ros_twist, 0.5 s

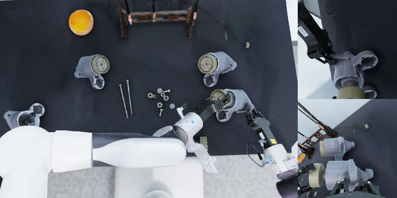R 402 -285 82, 89 32 -33, 5 -78 -62, 19. L 425 -172 110, 56 -61 -56, -9 62 -78, 63. Camera 294 10 868, 16 5 -99, 4 -100 -4

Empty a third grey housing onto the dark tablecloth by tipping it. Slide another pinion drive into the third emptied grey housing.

right_twist: {linear: {x: 0.000, y: 0.000, z: 0.000}, angular: {x: 0.00, y: 0.00, z: 0.00}}
right_gripper: {position: 0.000}
left_twist: {linear: {x: 0.002, y: -0.022, z: -0.017}, angular: {x: 0.00, y: 0.00, z: 0.00}}
left_gripper: {position: 0.022}
